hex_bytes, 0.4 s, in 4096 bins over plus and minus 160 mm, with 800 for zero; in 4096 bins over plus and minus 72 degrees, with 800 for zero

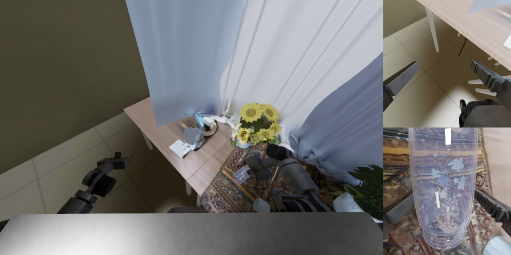R 343 830 337, -41 91 7, -53 -30 80, 78. L -426 757 410, 0 70 72, 100 -2 3, 78. Base. Camera 870, 0 75 66, 100 0 0

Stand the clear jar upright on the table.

800800800800800800A6880080080080080080001C800800800
